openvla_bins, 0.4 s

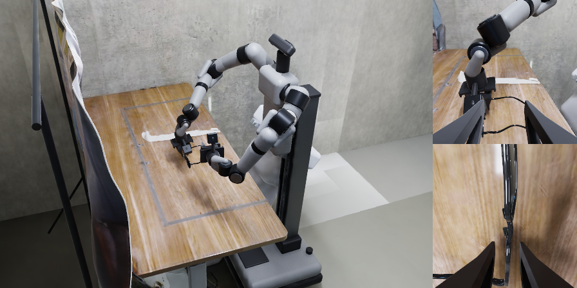R -160 51 2087, 12 78 61, -93 31 -21, 24. L -39 -1 1817, -25 -55 80, 97 -14 21, 39. Camera 1252, 0 -83 -56

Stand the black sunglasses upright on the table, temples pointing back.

126 118 120 128 126 129 142 128 128 128 128 128 128 114
